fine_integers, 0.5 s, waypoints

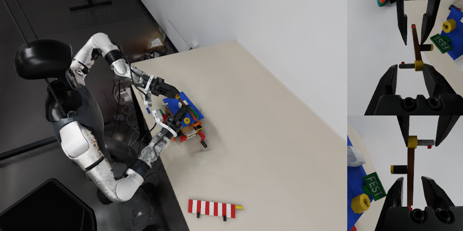R 372 -87 202, 84 44 32, -14 -40 91, 27. L 354 -34 236, 72 -66 -20, 14 43 -89, 37. Camera 117 -545 792, 26 58 -77, 92 -40 0
37188,-8688,20180,9786,11829,19805,2730,35434,-3435,23644,-4039,19463,-13143,3723

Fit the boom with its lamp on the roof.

37729,-8660,20073,9907,11783,19729,2754,35460,-3432,23575,-4062,19462,-13127,0
